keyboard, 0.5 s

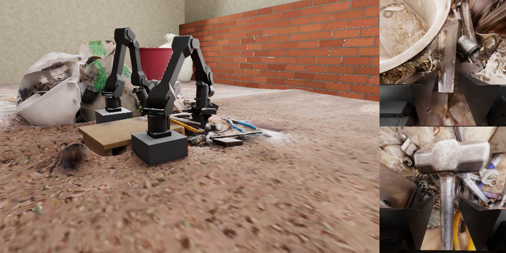R 50 317 1132, -4 98 -20, 43 -16 -89, 47. L -216 353 1387, 32 94 7, 9 4 -99, 44. Camera 480, 0 27 96, 100 0 0

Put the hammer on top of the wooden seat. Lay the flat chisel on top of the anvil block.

R> x42 L> r1 x44
